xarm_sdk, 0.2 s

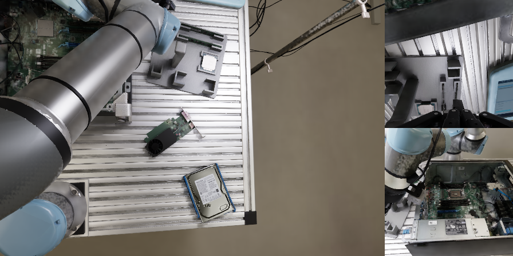R 297 520 146, 48 -3 -87, 23 97 9, 0. Camera 197 149 867, 20 7 -98, 98 -3 20
arm.set_servo_cartesian([296.9, 519.7, 145.9, 174.2, 28.4, 164.1])
arm.set_gripper_position(0)

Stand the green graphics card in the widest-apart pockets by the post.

arm.set_servo_cartesian([297.9, 517.9, 147.5, 173.8, 28.1, 163.8])
arm.set_gripper_position(348)
